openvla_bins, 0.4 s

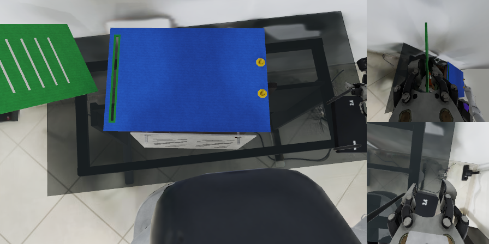R 624 -142 1036, -10 -41 91, 97 -25 0, 59. L -543 -152 652, 17 -77 62, 71 -34 -61, 4. Camera 1056, 0 -20 -98

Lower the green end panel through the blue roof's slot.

128 128 128 128 128 128 127 163 82 59 113 92 157 0
